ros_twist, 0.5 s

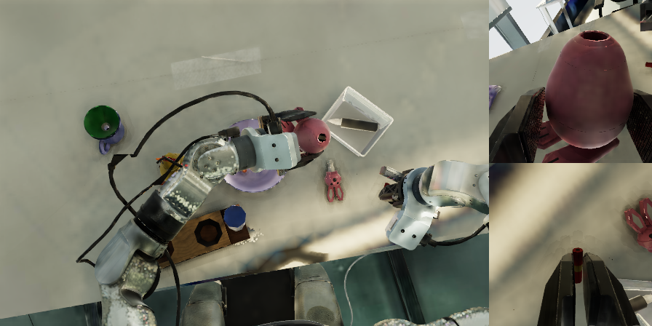R 220 -243 44, 8 24 -97, 50 83 25, 7. L 319 -119 146, 17 -95 -26, -92 -6 -38, 54. Camera 146 16 822, 21 -3 -98, -16 -99 0

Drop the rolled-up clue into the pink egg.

right_twist: {linear: {x: 0.015, y: 0.032, z: 0.066}, angular: {x: 0.42, y: -0.23, z: -0.47}}
right_gripper: {position: 0.000}
left_twist: {linear: {x: 0.000, y: 0.001, z: 0.000}, angular: {x: 0.00, y: 0.00, z: 0.01}}
left_gripper: {position: 0.013}
